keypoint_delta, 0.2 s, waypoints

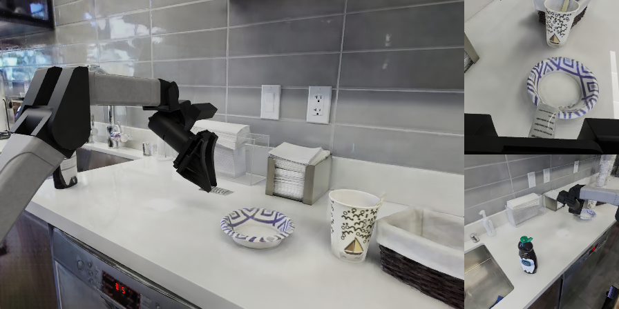R -47 221 649, 78 56 -28, -33 -1 -94, 27. Camera 304, 1 22 98, 100 -2 0

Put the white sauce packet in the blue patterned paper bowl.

R550494459485517496492518516
